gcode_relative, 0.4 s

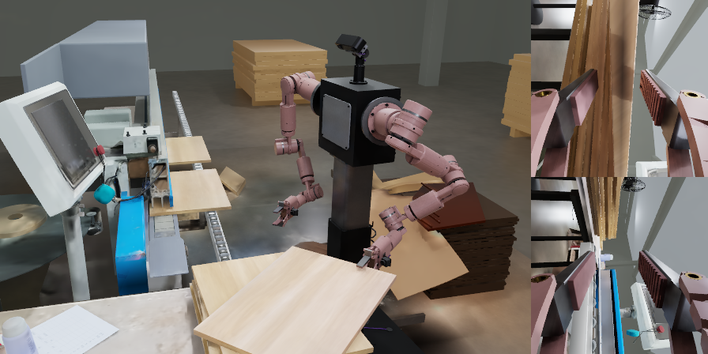R 259 -60 66, 69 72 11, -8 -7 99, 44. L 211 522 129, 81 59 0, 0 0 100, 43. Camera 935 1679 923, -32 -88 -34, -94 34 0

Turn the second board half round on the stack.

T1 G91 G1 X0.0 Y0.0 Z0.0 A0.0 B0.0 C0.0 S44.7
T2 G91 G1 X14.5 Y-13.8 Z-1.2 A-0.3 B0.0 C2.5 S44.6
